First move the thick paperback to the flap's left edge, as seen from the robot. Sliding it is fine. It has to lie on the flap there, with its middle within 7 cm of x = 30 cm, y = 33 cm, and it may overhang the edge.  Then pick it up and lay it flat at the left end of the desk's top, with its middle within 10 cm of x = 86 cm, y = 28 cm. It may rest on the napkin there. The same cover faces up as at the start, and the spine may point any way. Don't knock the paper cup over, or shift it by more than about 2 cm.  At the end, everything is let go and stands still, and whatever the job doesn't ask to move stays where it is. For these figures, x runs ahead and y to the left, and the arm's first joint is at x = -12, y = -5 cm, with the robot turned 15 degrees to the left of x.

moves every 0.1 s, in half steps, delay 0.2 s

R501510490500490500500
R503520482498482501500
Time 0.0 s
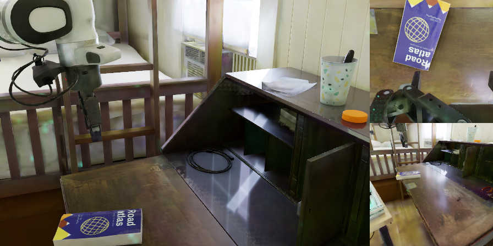C520 R447590448509600499462504592088e358481375

R505536466499468503500
R508550455499458503500
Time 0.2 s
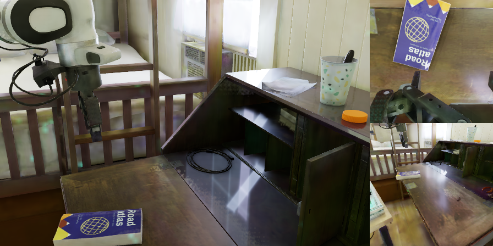C520 R447590448508600499460504592088e358481375

R510558447499452503500
R507560446498448501500
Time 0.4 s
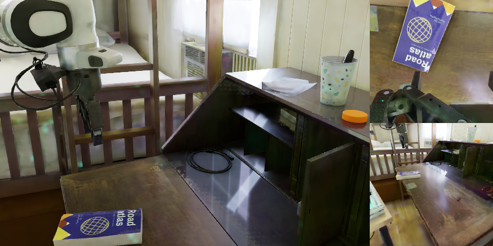C520 R448592446507600499454504588088e359481374

R505560447498448501500
R504558449498446501500
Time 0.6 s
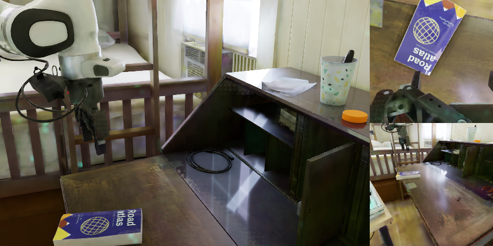C520 R449596442506600499444504582088e360480374

R502556450501446502500
R503556451501446502500
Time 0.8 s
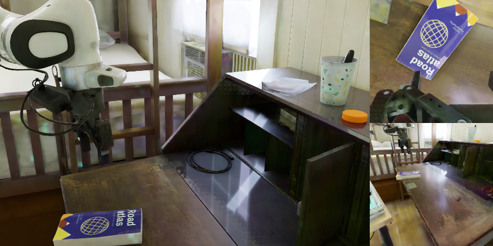C520 R449601438506600499434504575088e362480374

R505558450501446502500
R505558450499446503500
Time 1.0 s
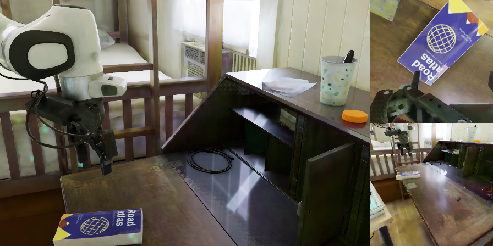C520 R450605434505600500424504565088e363480373

R503558451499446503500
R504558453498446501500
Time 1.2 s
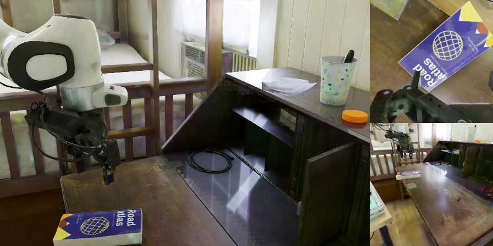C520 R450609430504600500416503555088e365480373

R504558453500446500500
R506558452501446502500
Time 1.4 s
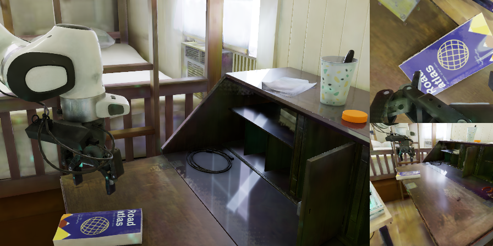C520 R451613426503600500410502543088e368479373

R503542467501462502500
R504538472500464500500
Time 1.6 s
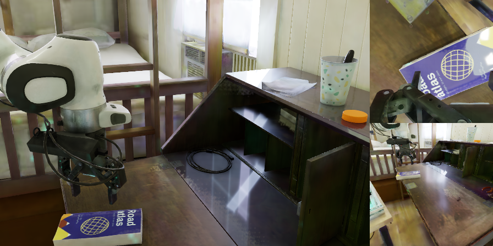C520 R451617422502600500405502531088e371479374

R503534475500466500500
R503534475500466500500
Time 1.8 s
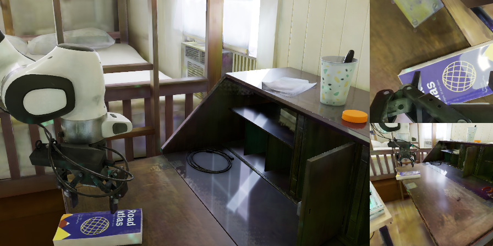C520 R451621419501600500402501522088e374479375

R502526480500474500500
R502522485500478500500
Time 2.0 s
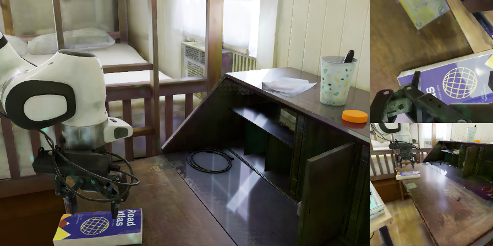C520 R452623417501600500401501514088e376479375

R502518487500480500500
R502518487502480499500
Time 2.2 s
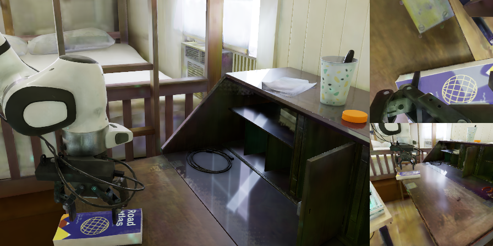C520 R452625415500600500400500508088e378479376

R502516487502482499500
R502516487502482499500
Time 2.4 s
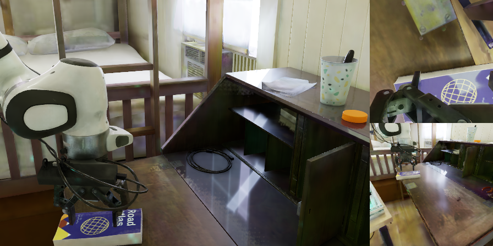C520 R452626414500600500400500504088e379478377

R502516487502482499500
R502516487502484499500
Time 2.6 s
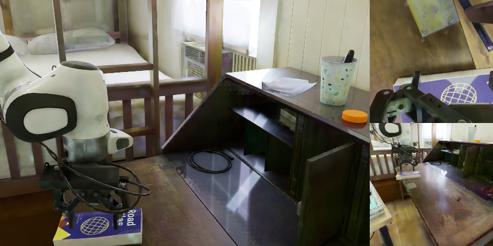C520 R452628413500600500400500500088e381479377

R500512493502488499500
R500508496501492497500
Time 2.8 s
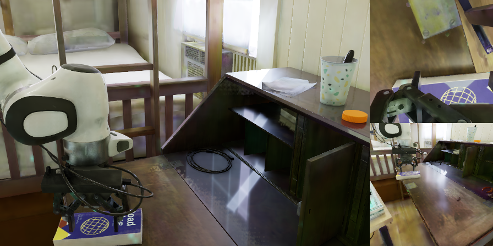C520 R453629412499600500400499496088e382479378

R500504500501494497500
hold
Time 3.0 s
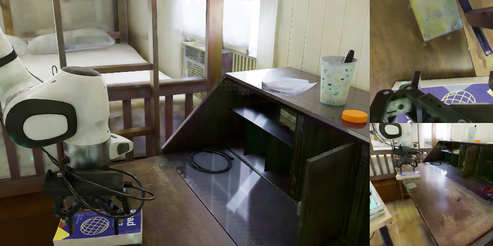C520 R453630411499600500400499494088e383479378

hold
hold
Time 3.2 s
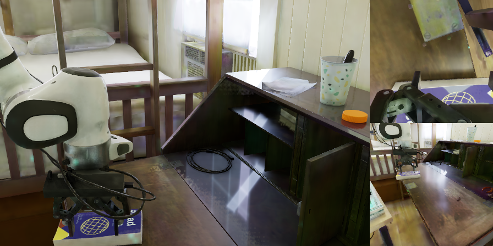C520 R453630411499600499400499494088e383479378

hold
hold
